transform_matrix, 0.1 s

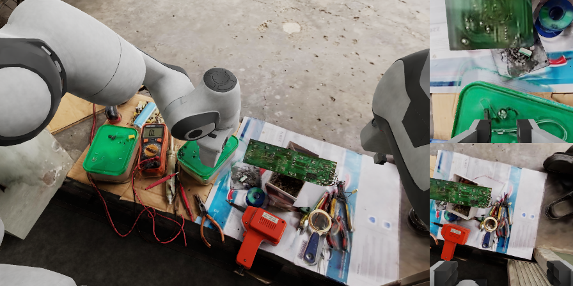R 323 -399 370, -1 3 -100, -3 -100 -3, 78. L 483 -48 116, 11 -2 -99, -96 25 -11, 22. Camera 6 -100 840, 54 8 -83, 15 -99 0
right matrix: 1.000 -0.028 -0.007 0.323 -0.028 -0.999 0.026 -0.399 -0.008 -0.026 -1.000 0.370; gripper: 0.078
left matrix: -0.252 -0.961 0.111 0.483 -0.968 0.252 -0.021 -0.048 -0.008 -0.112 -0.994 0.116; gripper: 0.022

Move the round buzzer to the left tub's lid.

right matrix: 1.000 -0.028 -0.007 0.323 -0.028 -0.999 0.026 -0.399 -0.008 -0.025 -1.000 0.370
left matrix: -0.262 -0.960 0.101 0.489 -0.965 0.260 -0.030 -0.046 0.003 -0.105 -0.994 0.107; gripper: 0.024
